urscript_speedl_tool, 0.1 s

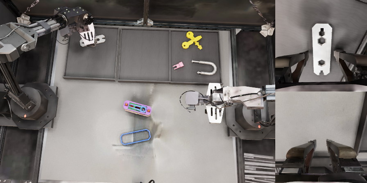R 287 957 163, 0 100 -1, 5 1 100, 20. L -210 1038 499, 0 100 0, -24 0 97, 51. Camera 1061, 0 97 23, 100 0 0

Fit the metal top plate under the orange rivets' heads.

speedl(in_tool([0.000, 0.000, 0.000, 0.00, 0.00, 0.00]), a=5) # right
rq_move(155) # right
speedl(in_tool([-0.001, -0.001, 0.010, 0.00, 0.00, 0.00]), a=5) # left
rq_move(3) # left
